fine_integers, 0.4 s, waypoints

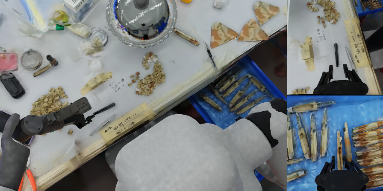R -54 -433 -247, 3 -55 -84, -100 -4 -1, 21. L 322 121 75, -7 -62 -78, -99 12 0, 29. Camera 107 29 1121, 15 -10 -98, -55 -83 0
-5403,-43348,-24704,19330,-18641,5803,2127,32203,12146,7454,17108,-19200,5983,2895

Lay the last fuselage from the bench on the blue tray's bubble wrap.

-389,-46515,-13287,24305,-14968,7937,2088,32199,12143,7442,17117,-19198,5979,2948
